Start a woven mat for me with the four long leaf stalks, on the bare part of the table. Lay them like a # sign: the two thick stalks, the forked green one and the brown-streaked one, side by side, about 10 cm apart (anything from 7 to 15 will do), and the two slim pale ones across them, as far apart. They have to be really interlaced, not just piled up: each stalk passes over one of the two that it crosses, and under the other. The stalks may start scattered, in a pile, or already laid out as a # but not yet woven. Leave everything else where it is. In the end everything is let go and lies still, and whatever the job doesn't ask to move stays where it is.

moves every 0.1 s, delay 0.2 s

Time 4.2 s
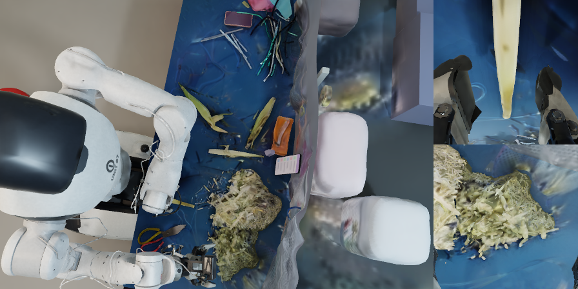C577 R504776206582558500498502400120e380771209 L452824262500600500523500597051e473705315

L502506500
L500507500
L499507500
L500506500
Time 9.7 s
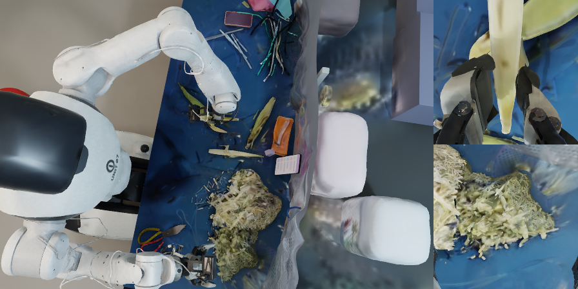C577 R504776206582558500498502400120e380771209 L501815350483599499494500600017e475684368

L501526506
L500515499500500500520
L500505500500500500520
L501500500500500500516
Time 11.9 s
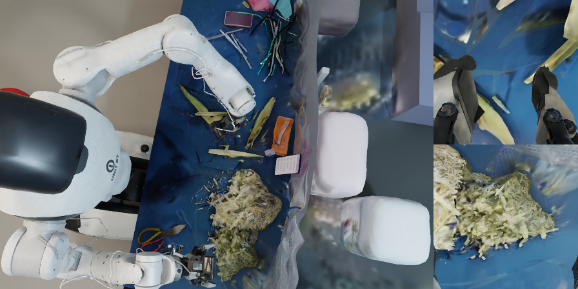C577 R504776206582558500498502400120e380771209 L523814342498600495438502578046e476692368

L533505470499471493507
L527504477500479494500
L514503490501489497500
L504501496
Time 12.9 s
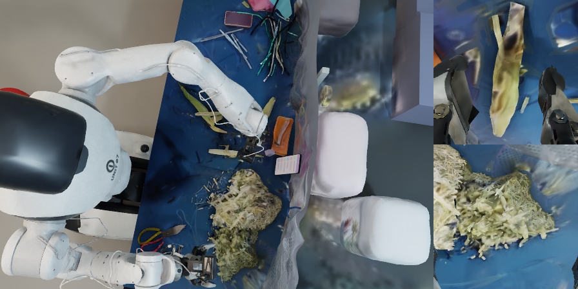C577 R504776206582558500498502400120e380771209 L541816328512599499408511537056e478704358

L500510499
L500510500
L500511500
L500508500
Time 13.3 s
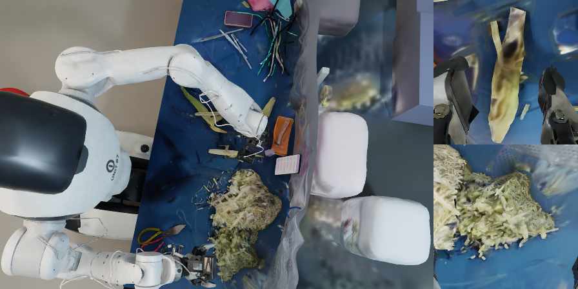C577 R504776206582558500498502400120e380771209 L541820328512599499408511537056e478707357

L500507500
L500508500
L499509501
L499508501e501502492
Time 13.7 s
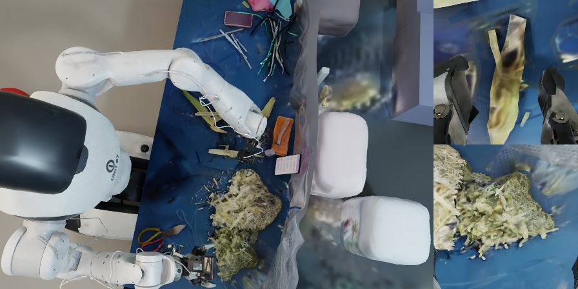C577 R504776206582558500498502400120e380771209 L541823328512599499408511537056e478709355

L500507501e501501492
L501506501
L501506501
L499508500
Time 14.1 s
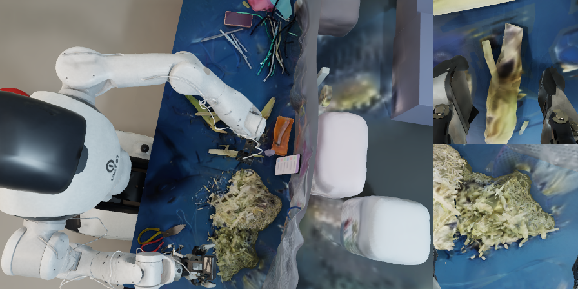C577 R504776206582558500498502400120e380771209 L541826328512599499408511537056e478711353

L500505501
L500502500500500500460
L500500500500500500460
L500500500500500500460
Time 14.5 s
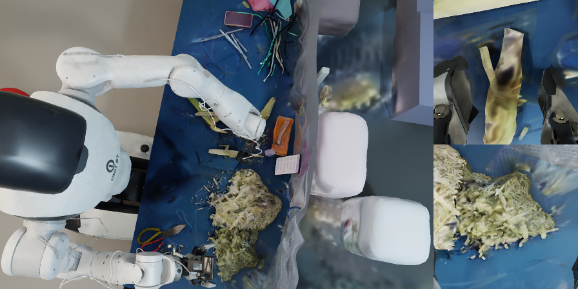C577 R504776206582558500498502400120e380771209 L541828328512599499408511537050e478713352

L500501500500500500474
L500501500500500500476
L499500500500500500476
L499500500500500500476
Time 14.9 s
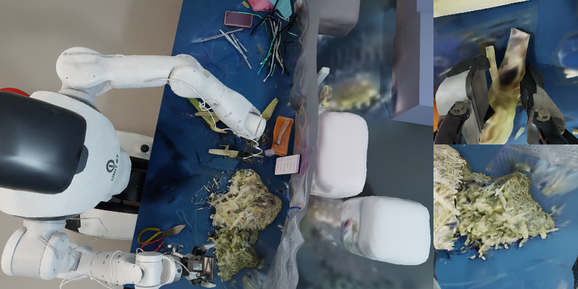C577 R504776206582558500498502400120e380771209 L541828328512599499408511537025e478713352

L499496499
L500492500
L501492500
L502495500
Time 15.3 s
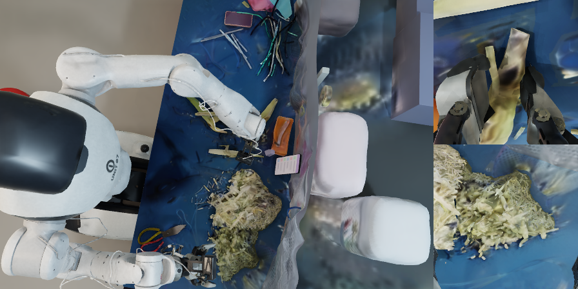C577 R504776206582558500498502400120e380771209 L540828328512599499408511537024e478712352

hold
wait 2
L501486500
L501473500
L496464505499496500490
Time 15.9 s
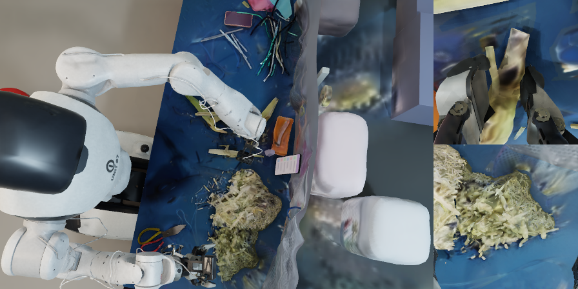C577 R504776206582558500498502400120e380771209 L540826328512599499408511537024e478710354

L489462510498491502490
L479475520496484504490
L472487527494478504490
L466494532495476505490
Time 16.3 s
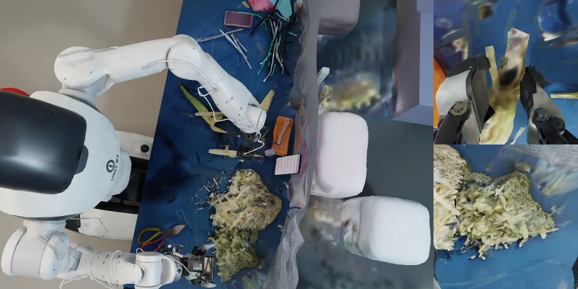C577 R504776206582558500498502400120e380771209 L537813332510600498404510527024e477700363

L466493531495476506490
L470498527495477505490
L474503525496478505490e481503533
L482519516497488503490e489514517
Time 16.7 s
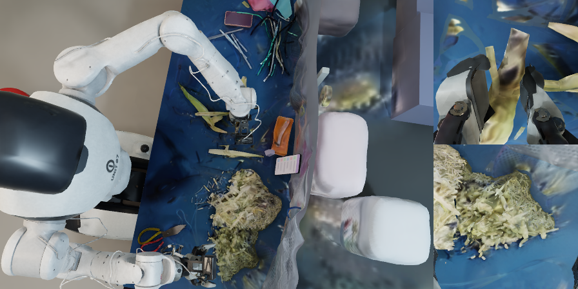C577 R504776206582558500498502400120e380771209 L524810344504600493400503491024e471695378

L490532508498497501490
L493532504
L497526503
L500514502501500500520
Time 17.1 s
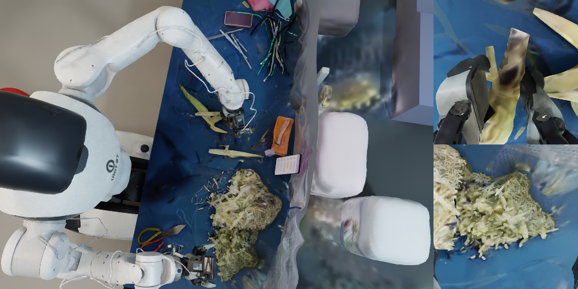C577 R504776206582558500498502400120e380771209 L518818349502599489403499476024e468699384

L500506502501500500520
L500502501501500500517
hold
hold
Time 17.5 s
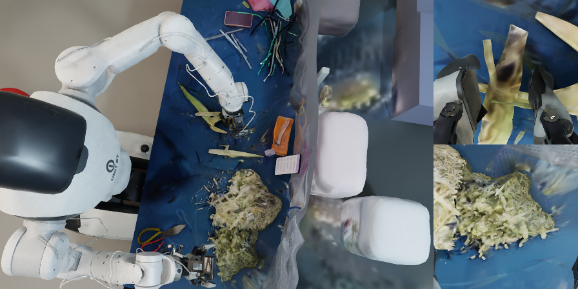C577 R504776206582558500498502400120e380771209 L518823349502599490403499476041e469702382

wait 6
L500485500
L500470500
L503469486500488500500
L502477473500476501500
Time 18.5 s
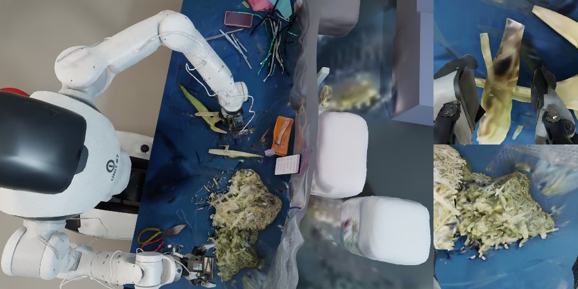C577 R504776206582558500498502400120e380771209 L517820350501600491403499476043e469701383

L501489462501469502508e505506492
L502498458501465502508e508515486
L499504454501463502509
L500504457502463502506
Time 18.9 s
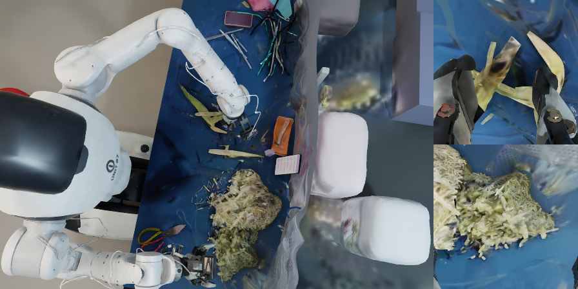C577 R504776206582558500498502400120e380771209 L518812340503600494419499441048e469699382

L500504456501463503508
L501504457501463503505
L501503464501470502506e504524479
L502502470501476501500e502522483
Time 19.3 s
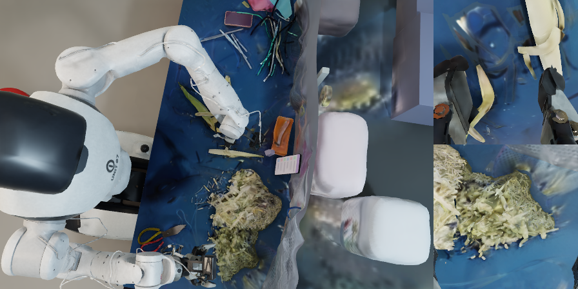C577 R504776206582558500498502400120e380771209 L518814323501600498465499406057e473706372

L500502483500487501500
L500501492499497500500
hold
hold
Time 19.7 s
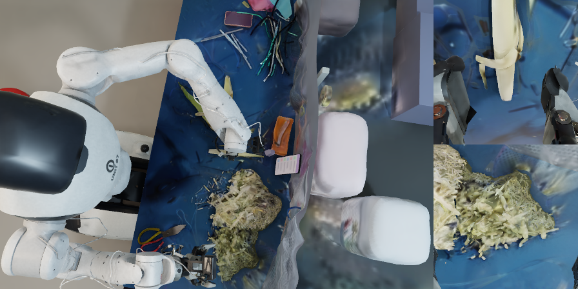C577 R504776206582558500498502400120e380771209 L518815314499600500491500400061e475712366

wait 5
L500504500
L500508500
L500510500
L500510500
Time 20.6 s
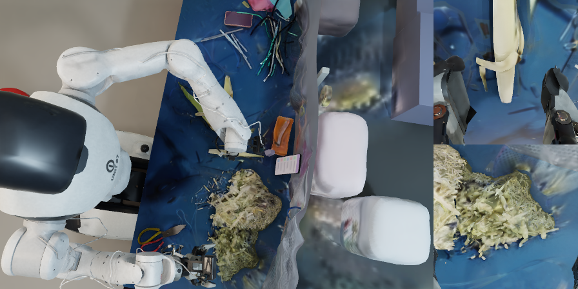C577 R504776206582558500498502400120e380771209 L518816314500600500492500400061e475713366

L500510500
L499511500
L499511500
L500508500
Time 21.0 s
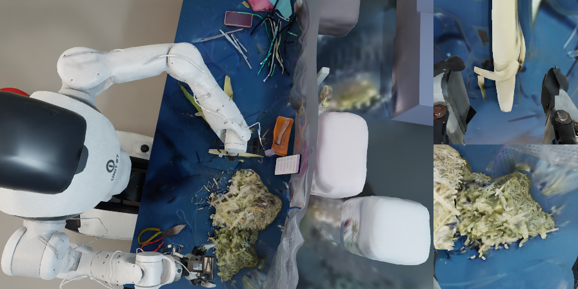C577 R504776206582558500498502400120e380771209 L519820314500600499492499400061e474715364

L500508500
L500510500
L499509500
L499507501
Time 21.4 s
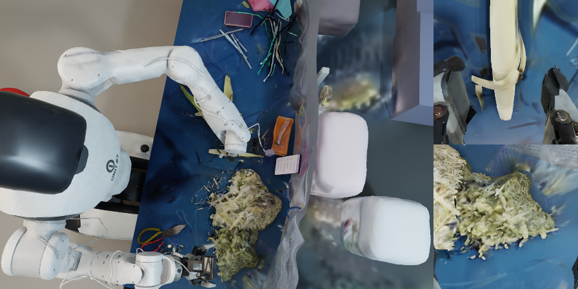C577 R504776206582558500498502400120e380771209 L519823314500600499492499400061e474717363

L500507501
L500508501
L500508500
L500508500
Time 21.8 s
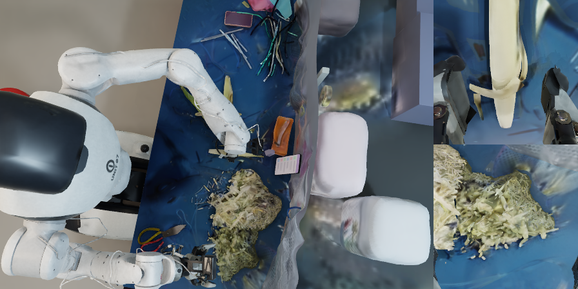C577 R504776206582558500498502400120e380771209 L518826314500600499493499400061e474719362

L500508500
L500505501
L499503501500500500460
L500501501500500500460
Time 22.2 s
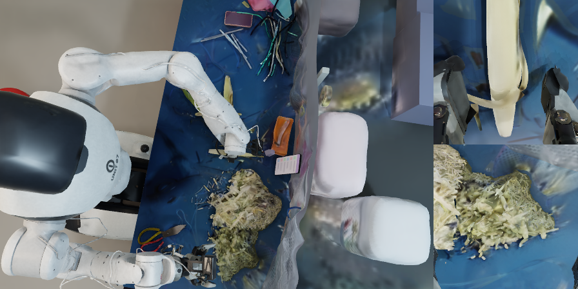C577 R504776206582558500498502400120e380771209 L519829314499600499493499400061e474720360

L500501500500500500460
L500500500500500500469
L500500500500501500474
L500500500500501500474
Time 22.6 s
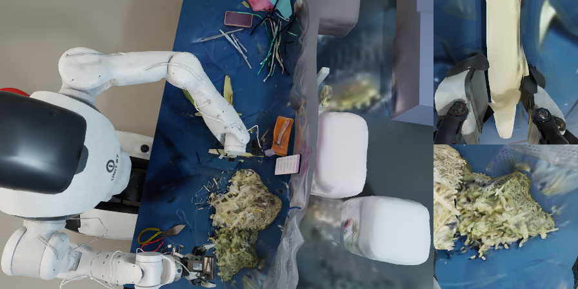C577 R504776206582558500498502400120e380771209 L518829314500600499493499400026e474721360

L500500500501500500474
L500496500
L500492500
L501492500
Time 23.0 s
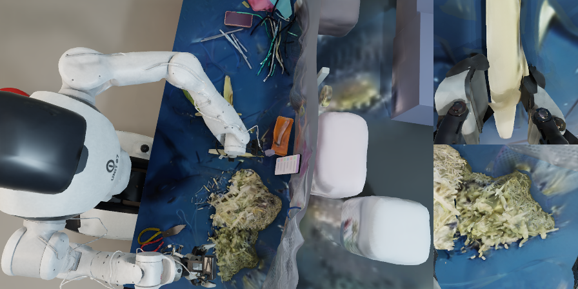C577 R504776206582558500498502400120e380771209 L518829314499600500493500400026e474721360

L501496500
hold
hold
hold
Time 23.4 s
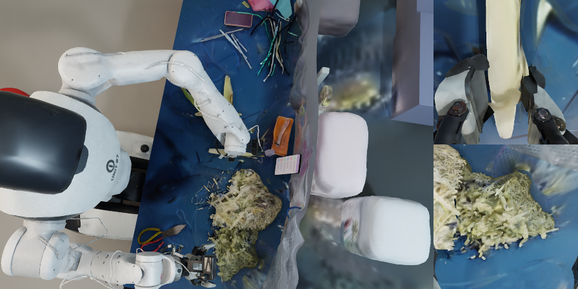C577 R504776206582558500498502400120e380771209 L518827314500600500492500400026e474719362

L500486500
L500472500
L499463510499500499490
L496462520499499498490
L492477538500498497490
L488492547499498497490
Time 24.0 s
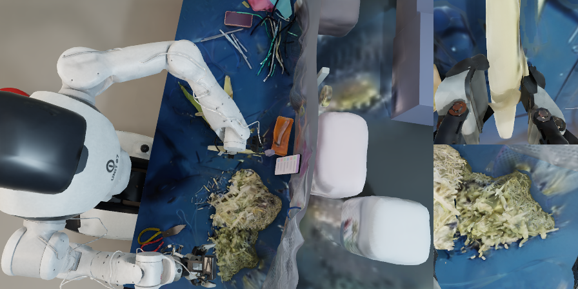C577 R504776206582558500498502400120e380771209 L517816317500600500493500400026e473713368

L485500554500497498490
L485500554500497497490
L484500553500497497490e467499541
L484501554500496497490e465499538
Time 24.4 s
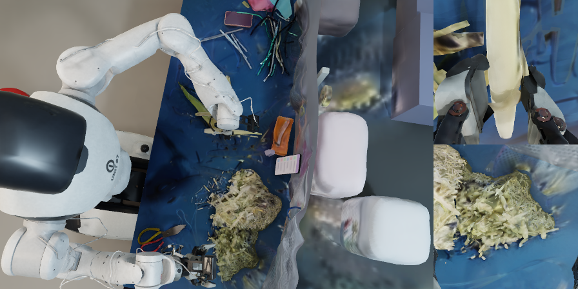C577 R504776206582558500498502400120e380771209 L513812336504600500496500400026e465708386

L483501552499496498490
L485500553500497498490
L485501554500497497490
L484501554500496497490
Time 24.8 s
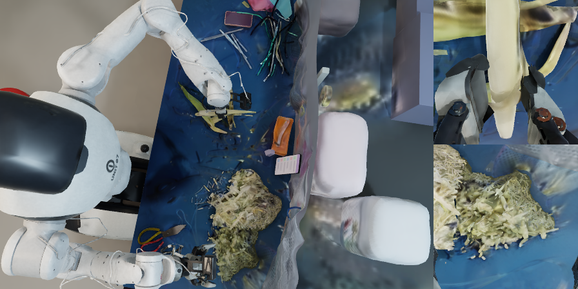C577 R504776206582558500498502400120e380771209 L508812358509600500501500400026e452705400

L484505553500496498490
L486508550500496497490
L490522535501497499490e486507506
L493534520
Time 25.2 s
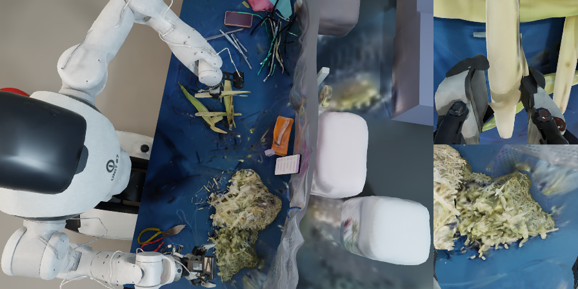C577 R504776206582558500498502400120e380771209 L502813379514599499505499400026e440702408

L496534505
L497528502
L499515501500500500520
L498506501500500500520
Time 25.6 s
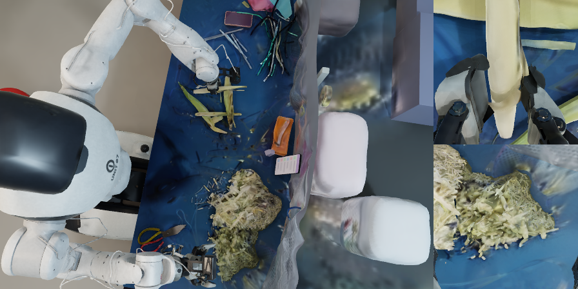C577 R504776206582558500498502400120e380771209 L500824386514599501507500400026e439706409

L499501501500500500517
hold
hold
hold
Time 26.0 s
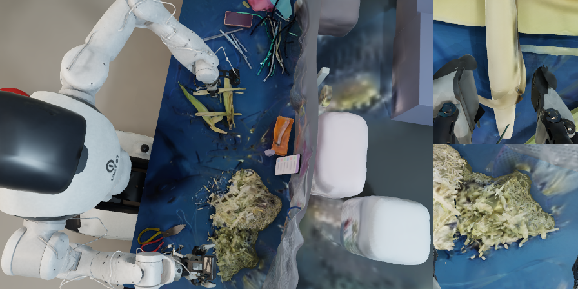C577 R504776206582558500498502400120e380771209 L500826386515599501507500400044e439707408

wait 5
L500488501
L500476500
L497465498500504499500
L491461496500509499500
L478476497500521501500
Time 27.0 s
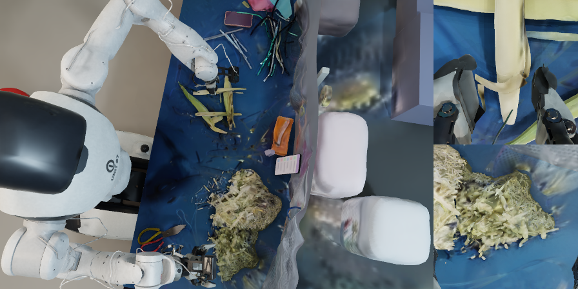C577 R504776206582558500498502400120e380771209 L498821387513599501506500400044e436705410

L468491495500531502500
L457501497501533504500
L456504497501534504500
L455505497501534504500
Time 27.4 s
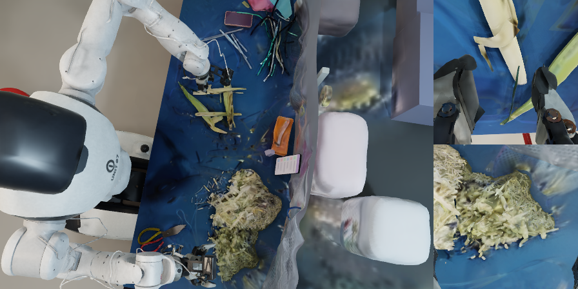C577 R504776206582558500498502400120e380771209 L488813387511599498472501404044e427699414

L455505497501533503500
L462504497500526503496
L469503496500521503500
L485501497500511501500
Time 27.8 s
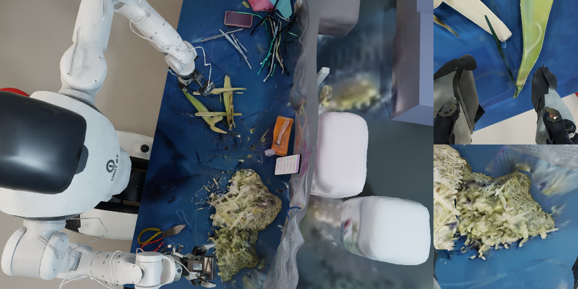C577 R504776206582558500498502400120e380771209 L471815386505600496430501429044e419695415

L495500497
L501499498
L501500498
L501500498
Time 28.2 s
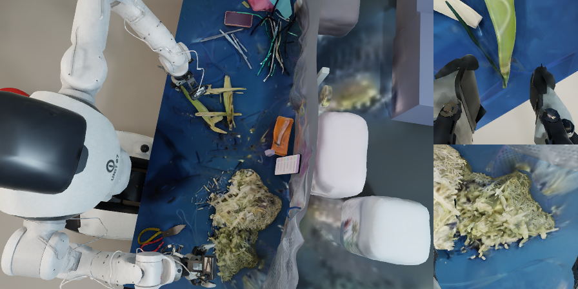C577 R504776206582558500498502400120e380771209 L465815386502600496421499439041e417694416

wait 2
L500504499
L500508499501500501500
L499510502503500502500
L499510502503500502500
L498511502502499502500
L498511502502499502500
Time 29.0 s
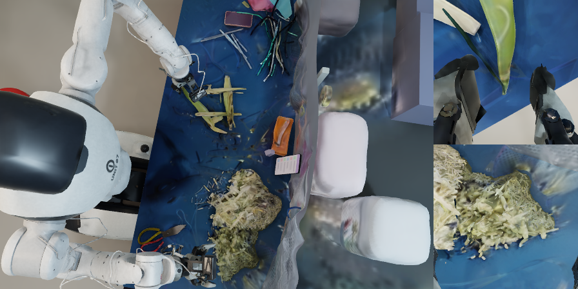C577 R504776206582558500498502400120e380771209 L466818385502600498421500439041e420696415

L498507502
L499506501
L499507502
L499509502
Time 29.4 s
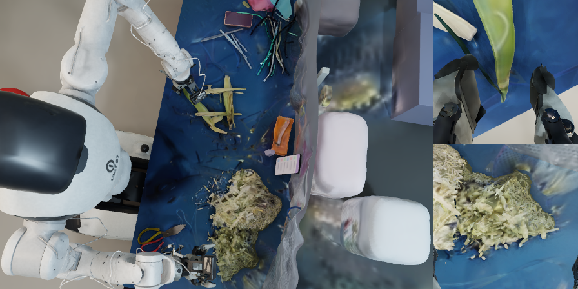C577 R504776206582558500498502400120e380771209 L465821385500600499421500439041e423698415

L499509502
L499509502
L499509502
L499506502501500500460
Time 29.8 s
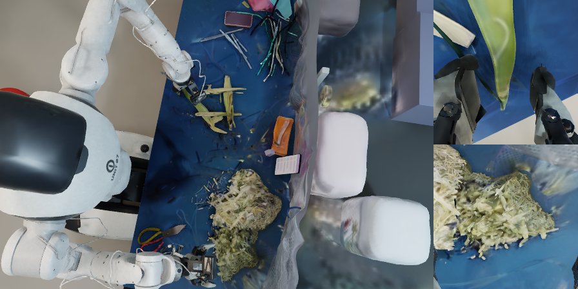C577 R504776206582558500498502400120e380771209 L465824385500600499421499439041e425699414

L499502502501500500460
L500501502500500501472
L499501501500500501483
L500500501500500500483
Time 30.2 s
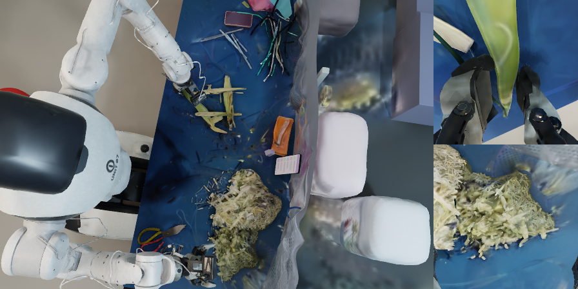C577 R504776206582558500498502400120e380771209 L465826385500600500421500439018e426700414

L500500501500500500483
L500496501502500501490
L500492501503500502490
L502490498503500502490
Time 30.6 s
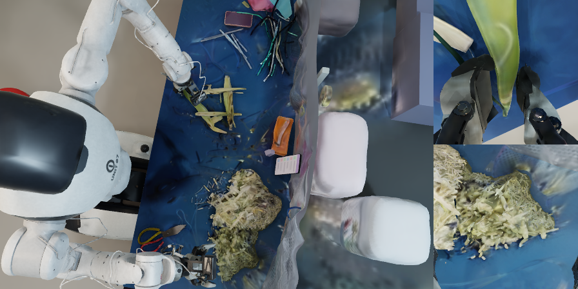C577 R504776206582558500498502400120e380771209 L465826386499600500421499439018e426700414

L503489498503500502490
L503493498
L503497498
hold
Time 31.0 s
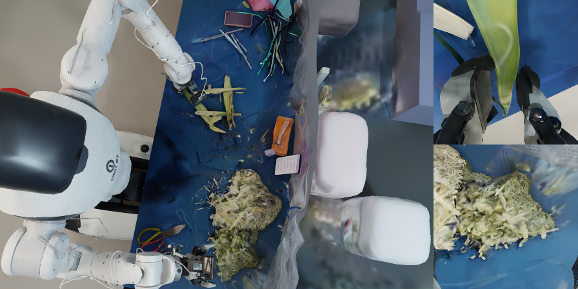C577 R504776206582558500498502400120e380771209 L465823386495600505421500439018e426700414

hold
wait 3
L505500504500505500490
L511500508500510500490
L519500513500515500490
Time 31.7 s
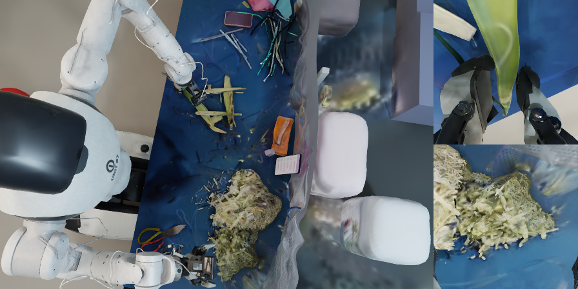C577 R504776206582558500498502400120e380771209 L465822386495600505420499440018e427700414

L523500514500518500490
L526500514501519499490
L526500513501519499490
L525500510500518499490
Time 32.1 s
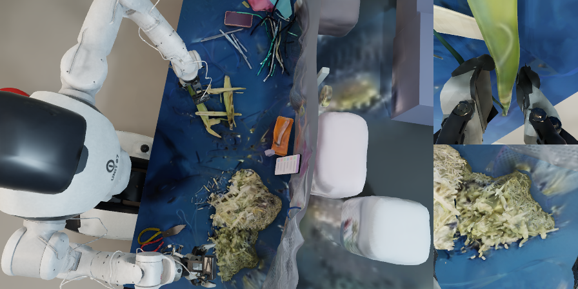C577 R504776206582558500498502400120e380771209 L472822390496600506408498461018e428700413

L523500508500515500490
L517501505500511500490
L515501503500509499490
L512501503500509500490
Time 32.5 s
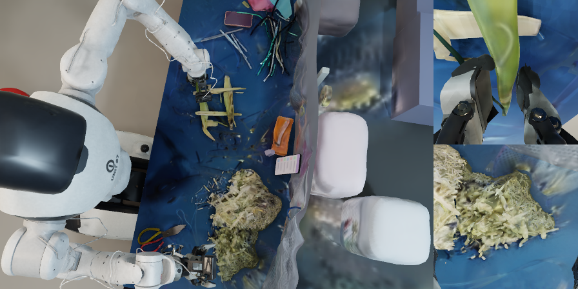C577 R504776206582558500498502400120e380771209 L481822393498600506401499484018e432702412

L511501503500508500490
L510501502501506499490
L506503501500503500490
L503505500498500500490
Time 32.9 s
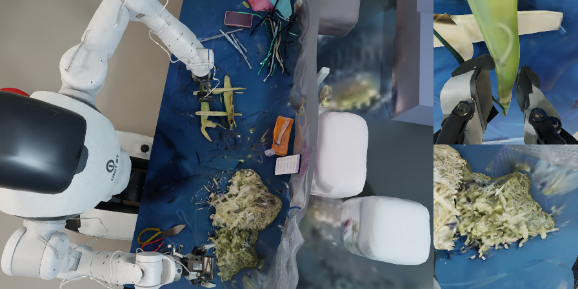C577 R504776206582558500498502400120e380771209 L486822394499600507400499496018e434703411

L502506502498500500490
L500507503
L499507502499500500490
L499505502499500500520
